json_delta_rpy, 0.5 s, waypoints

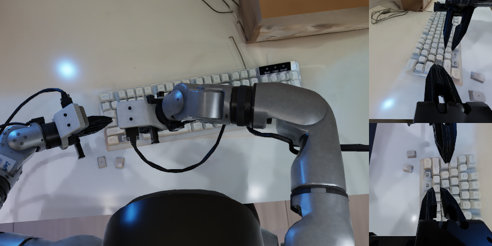R 230 91 27, -5 58 -81, 100 8 0, 12. L 245 161 29, 28 -82 -50, -95 -31 -2, 0. Camera 105 7 689, 19 -1 -98, -7 -100 0

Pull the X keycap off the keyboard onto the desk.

{"right": {"position": {"x": 2.3, "y": -1.5, "z": 20.9}, "rotation": {"roll": -0.6, "pitch": 0.4, "yaw": -0.1}, "grip": 0.00}, "left": {"position": {"x": -4.9, "y": 2.7, "z": -7.8}, "rotation": {"roll": 0.8, "pitch": 1.8, "yaw": 0.3}}}
